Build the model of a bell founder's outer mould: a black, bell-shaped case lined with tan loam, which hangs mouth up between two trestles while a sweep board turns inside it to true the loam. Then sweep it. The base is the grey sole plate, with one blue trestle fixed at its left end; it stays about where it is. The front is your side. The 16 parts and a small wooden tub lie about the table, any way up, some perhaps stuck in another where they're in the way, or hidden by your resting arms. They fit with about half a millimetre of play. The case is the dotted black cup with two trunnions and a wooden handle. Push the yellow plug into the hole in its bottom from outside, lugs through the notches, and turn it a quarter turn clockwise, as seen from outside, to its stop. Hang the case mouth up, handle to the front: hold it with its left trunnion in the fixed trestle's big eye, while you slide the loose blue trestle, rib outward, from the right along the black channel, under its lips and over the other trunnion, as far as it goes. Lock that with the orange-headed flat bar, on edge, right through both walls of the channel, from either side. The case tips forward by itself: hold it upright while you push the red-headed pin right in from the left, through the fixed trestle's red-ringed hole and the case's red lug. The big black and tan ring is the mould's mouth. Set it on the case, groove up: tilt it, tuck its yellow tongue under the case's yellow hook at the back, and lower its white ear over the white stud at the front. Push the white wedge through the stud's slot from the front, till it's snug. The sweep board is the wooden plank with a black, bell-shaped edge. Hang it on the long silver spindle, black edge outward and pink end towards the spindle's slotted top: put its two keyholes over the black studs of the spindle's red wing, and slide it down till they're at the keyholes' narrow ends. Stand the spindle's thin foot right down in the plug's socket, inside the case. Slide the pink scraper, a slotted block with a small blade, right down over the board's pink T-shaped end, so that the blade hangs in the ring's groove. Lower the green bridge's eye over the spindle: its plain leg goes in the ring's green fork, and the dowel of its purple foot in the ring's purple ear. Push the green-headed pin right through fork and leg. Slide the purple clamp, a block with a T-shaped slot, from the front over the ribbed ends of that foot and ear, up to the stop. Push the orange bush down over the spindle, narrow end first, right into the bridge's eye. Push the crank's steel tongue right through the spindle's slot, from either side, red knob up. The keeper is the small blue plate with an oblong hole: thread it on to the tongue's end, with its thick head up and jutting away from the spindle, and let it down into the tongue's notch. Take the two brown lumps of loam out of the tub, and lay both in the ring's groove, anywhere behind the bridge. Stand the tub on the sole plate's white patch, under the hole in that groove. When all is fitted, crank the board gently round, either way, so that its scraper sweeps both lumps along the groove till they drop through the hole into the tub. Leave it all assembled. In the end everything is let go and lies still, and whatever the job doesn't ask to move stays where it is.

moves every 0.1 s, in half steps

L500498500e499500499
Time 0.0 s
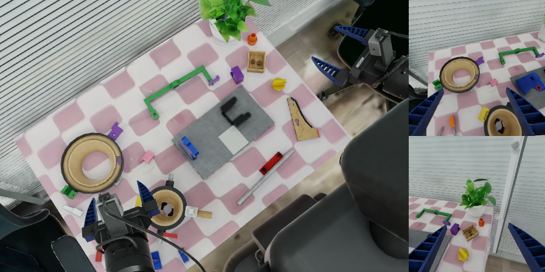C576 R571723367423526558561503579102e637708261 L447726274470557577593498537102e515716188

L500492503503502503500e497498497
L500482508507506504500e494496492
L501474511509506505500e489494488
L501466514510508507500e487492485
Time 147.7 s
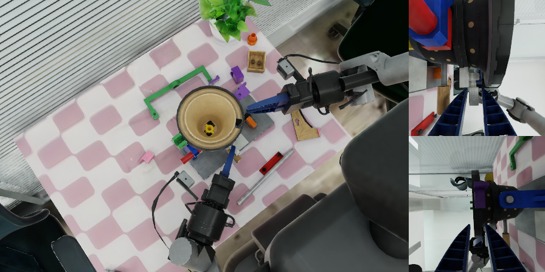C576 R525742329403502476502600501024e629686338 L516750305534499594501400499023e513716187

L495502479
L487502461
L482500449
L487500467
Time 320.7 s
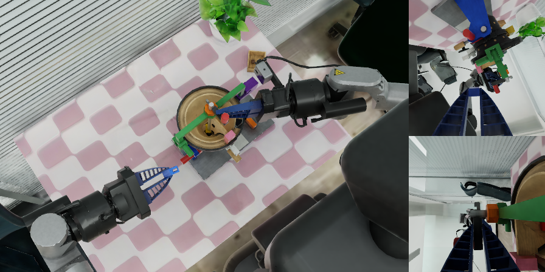C576 R504718318401499484498600504014e637701318 L477728288578536551466457584016e463694204

L508448577512546543490
L508448577511544545490
L508448577510540549490e464428600
L508448577510538552490e474420595
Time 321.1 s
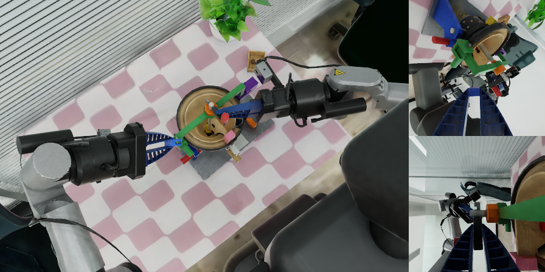C576 R504718318401499484498600504014e637701318 L478718303574560531508447585016e456682226

L507450576508534556490
L508448577508532556490
L511448577510528558490
L510446579511524559490e511416575
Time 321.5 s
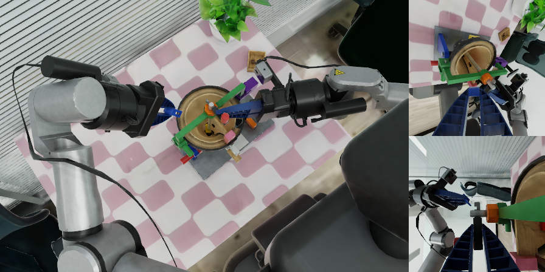C576 R504718318401499484498600504014e637701318 L479709319549584522545454576016e455668244

L511450575512522562490e516414566
L508454572513518563490
L524480554514514562490
L537502536514512562490
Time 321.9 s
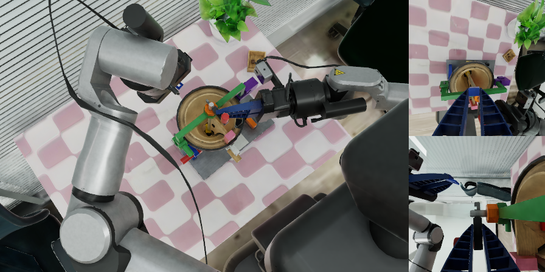C576 R504718318401499484498600504014e637701318 L481703332510596527569474568016e459656255

L553536513514510562490
L562552500519506560490e523488531
L562554486514506550490e527486535
L553542480512506543490
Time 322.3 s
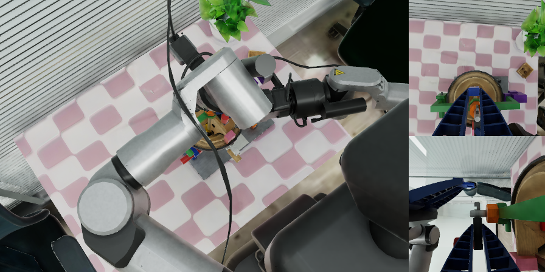C576 R504718318401499484498600504014e637701318 L492712332473589538576495565016e464654261

L536524481507504525490
L526512483500504508490
L507500493e503474503
L504500498e500474500
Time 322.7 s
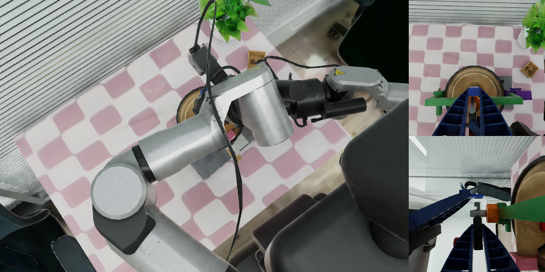C576 R504718318401499484498600504014e637701318 L497715329467586539577500564015e467653265

L497496500
hold
hold
L501500493503504497490
L502502489502504491490
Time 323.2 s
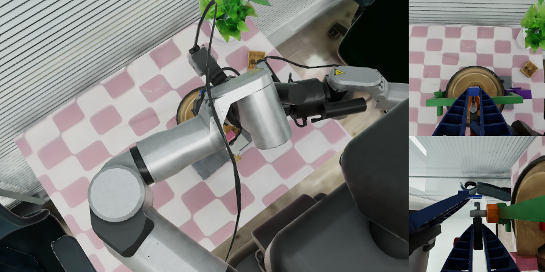C576 R504718318401499484498600504014e637701318 L497715329469586541578498563015e466652264

L500502492501502493490
Le495488493
Le499488499
hold
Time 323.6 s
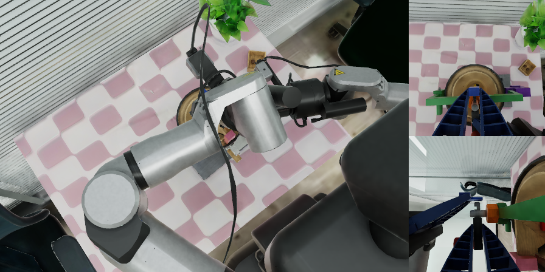C576 R504718318401499484498600504014e637701318 L496715328471587541578496563015e465651262

hold
hold
L503500497
L504500496501500501490
L505500494
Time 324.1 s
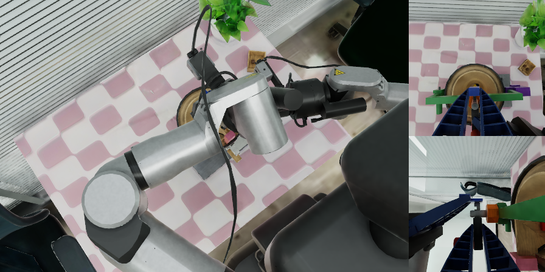C576 R504718318401499484498600504014e637701318 L497715327471586542578496563015e465650262

L505500494e503480503
L505500494e504476501
L505500494
L507500493
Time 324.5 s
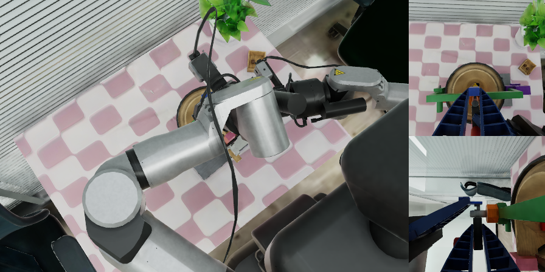C576 R504718318401499484498600504014e637701318 L498715326470586542578496563015e465647262

L510500492
L507502495
L506500497e504482501
L505500494e504478501
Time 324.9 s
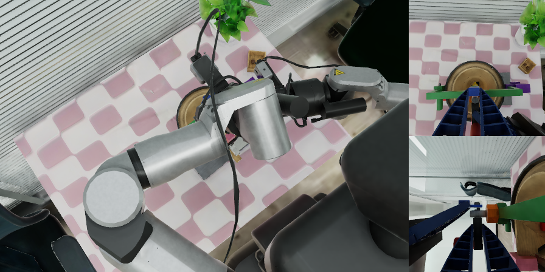C576 R504718318401499484498600504014e637701318 L499715325470586542578496563015e465646262

L504500496
hold
hold
hold
L501500501501498501490
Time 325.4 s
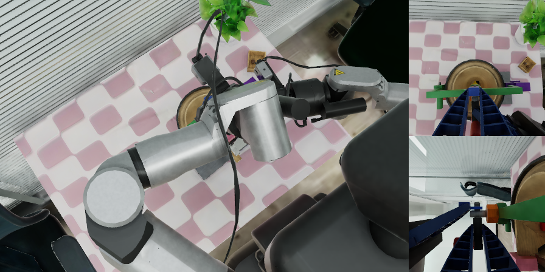C576 R504718318401499484498600504014e637701318 L499715325470586542578496563015e466645262

L501500501504498504490
L503504500
L503506500
L503506500e503490503
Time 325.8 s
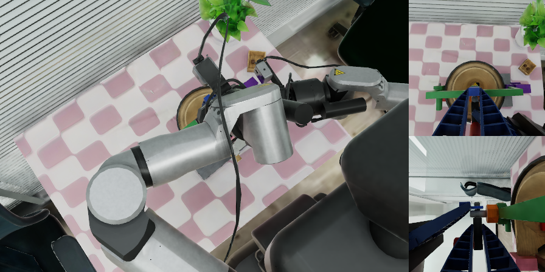C576 R504718318401499484498600504014e637701318 L499715325469585543577496563015e466645263

L501506499e504488501
hold
hold
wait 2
R500500500500500500514 L500502500500500500514
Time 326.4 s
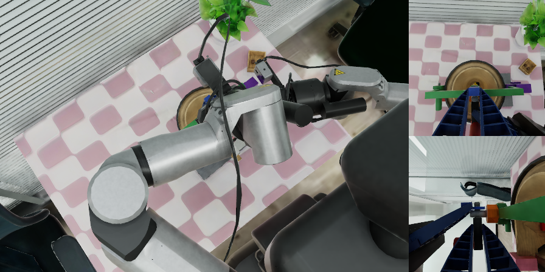C576 R504718318401499484498600504015e637701318 L499716325469585543577496563016e466643263

R500500500500500500510 L500502500500500500510
R500500500500500500507 L500500500500500500507
hold
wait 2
R510500501 L504492496
